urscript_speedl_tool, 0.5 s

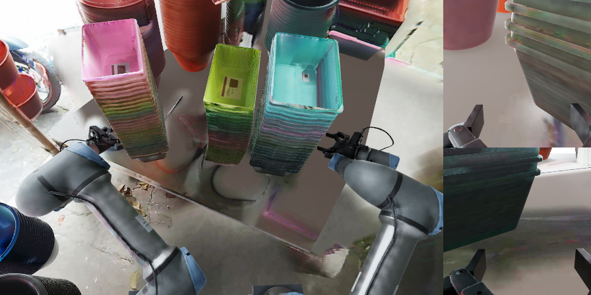R 499 1105 633, -75 36 56, 60 0 80, 88. L -458 1125 685, 52 43 74, 82 -1 -57, 87. Camera 1188, 2 88 47, 100 -2 0

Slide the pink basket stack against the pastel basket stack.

speedl(in_tool([0.000, 0.000, 0.000, 0.00, 0.00, 0.00]), a=5) # right
rq_move(0) # right
speedl(in_tool([-0.057, 0.013, 0.041, 0.00, 0.00, 0.00]), a=5) # left
rq_move(1) # left
